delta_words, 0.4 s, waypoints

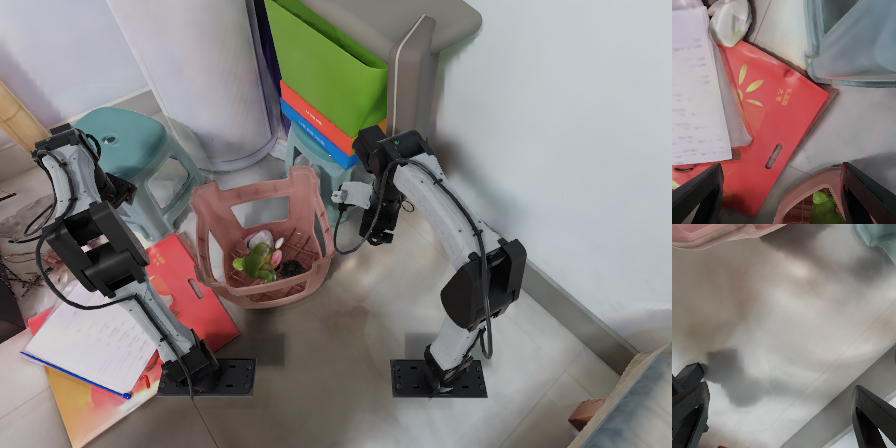R 105 679 429, -2 100 7, 27 -6 96, 90. L -518 739 490, -14 99 7, 41 0 91, 74. Camera 1014, 1 85 53, 100 -2 0

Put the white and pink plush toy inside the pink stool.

R right 0 tipaway 0 close 1 L left 134 down 101 away 6 ccw 4 tipleft 4 open 1
